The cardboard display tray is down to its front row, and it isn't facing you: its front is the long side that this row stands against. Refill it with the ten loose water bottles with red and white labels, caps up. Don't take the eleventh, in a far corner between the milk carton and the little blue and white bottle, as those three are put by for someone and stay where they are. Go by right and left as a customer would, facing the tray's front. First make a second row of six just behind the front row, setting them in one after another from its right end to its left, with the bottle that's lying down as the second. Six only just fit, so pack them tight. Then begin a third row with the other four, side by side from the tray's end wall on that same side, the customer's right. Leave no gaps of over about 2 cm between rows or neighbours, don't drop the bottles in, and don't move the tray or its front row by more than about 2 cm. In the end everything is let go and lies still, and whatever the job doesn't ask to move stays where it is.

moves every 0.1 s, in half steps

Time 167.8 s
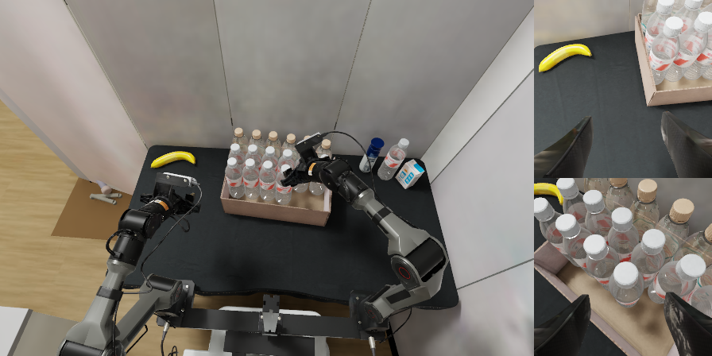C558 R523696379464575555584501554062 L442693354513571570598501480061

R511454477514500509500 L504506500
R503464488512500507500 L504504500
R500470494510500506500 L504504500
R496476498508500506500 L502506500
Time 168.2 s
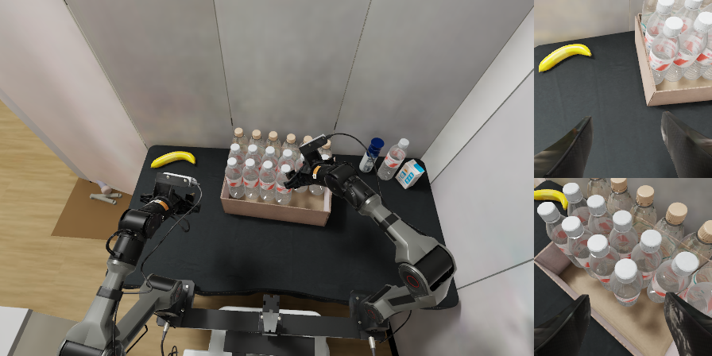C558 R525694377462573557584501554062 L442693354513571570598501480061

R496478500508500504500 L502504500
R496476500508500504500 L502504500
R496476500508500506500 L502506500
R496476500506500506500 L502506500
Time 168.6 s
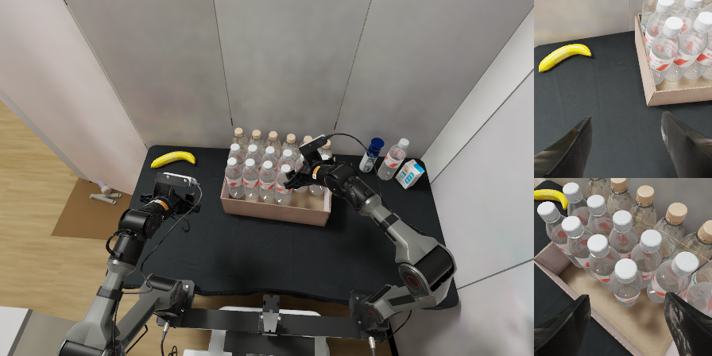C558 R525694376463573557584501554062 L442693354513571570598501480061

R496478500506500506500 L502504500
R496476500506500506500 L502504500
R496476500506500506500 L502506500
R496476500506500506500 L502506500
R496476500506500506500 L502506500
R496476500506500506500 L502504500
R496476500506500506500 L502506500
R496480500506500504500 L502504500
R496484500506500504500 L502504500
R498490500
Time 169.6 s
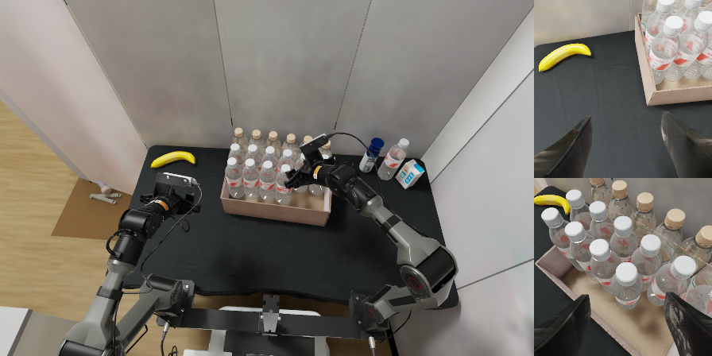C558 R524692377461571559584501554062 L442693354513571569598501480061

R498492500
hold
hold
hold
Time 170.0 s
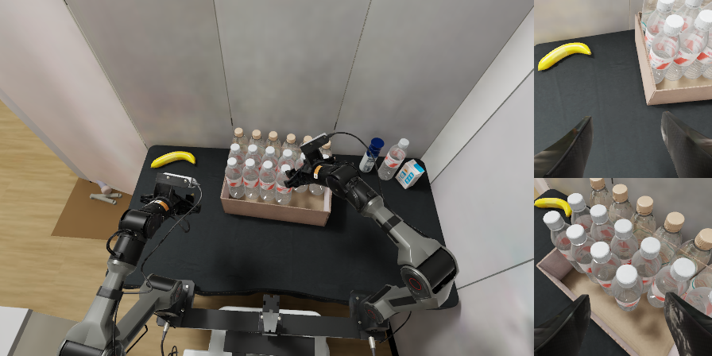C558 R524691377461570559584501554062 L441693354513571569598501480061

hold
hold
hold
hold
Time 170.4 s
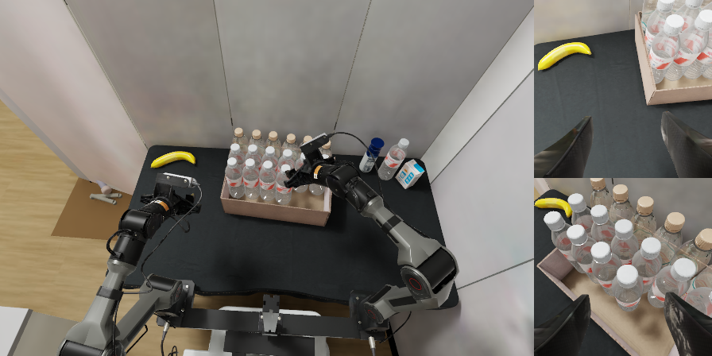C558 R524691376461570559584501554062 L441694354513571569598501481061

done
